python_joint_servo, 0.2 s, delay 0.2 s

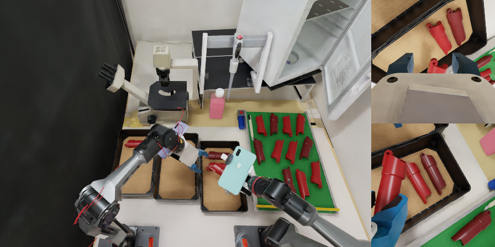R joints 47 48 -40 -13 50 127, 207 -140 134, 52 30 -80, 79 -52 32, 32. L joints -35 91 -80 -15 64 46, 257 -22 163, 16 -43 -89, 82 -44 36, 51. Camera -117 25 1007, 56 2 -83, 1 -100 -2
right.servo_j([0.812, 0.841, -0.697, -0.219, 0.880, 2.210])
right.gripper.move(0.032)
left.servo_j([-0.603, 1.580, -1.398, -0.266, 1.112, 0.805])
left.gripper.move(0.051)

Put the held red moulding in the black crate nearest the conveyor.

right.servo_j([0.910, 0.876, -0.730, -0.305, 0.855, 2.281])
right.gripper.move(0.026)
left.servo_j([-0.601, 1.567, -1.395, -0.270, 1.115, 0.822])
left.gripper.move(0.052)
